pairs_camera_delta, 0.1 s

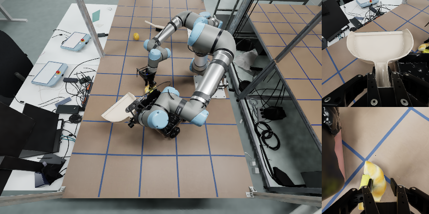R -109 -175 1183, -22 61 76, -65 -68 35, 48. L -158 60 816, -48 5 88, 65 -66 38, 30. Camera 999, 3 -48 -87

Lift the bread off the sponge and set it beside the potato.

R: rotation rx=+0.1 ry=+0.1 rz=+0.0 grip=-41 | L: position x=+0 y=+0 z=+0 rotation rx=+0.0 ry=+0.0 rz=-0.1 grip=-30
